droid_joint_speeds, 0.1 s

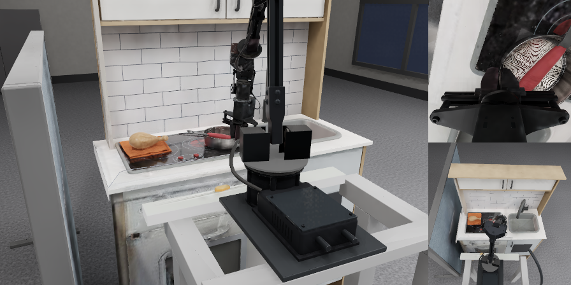R joints -15 11 37 7 38 45, 269 -61 93, 8 3 -100, 91 41 9, 5. Camera -466 283 391, 87 -34 -36, -36 -93 0

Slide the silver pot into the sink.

[-0.37, 0.18, -0.26, 0.04, 0.19, -0.80, 1.00]
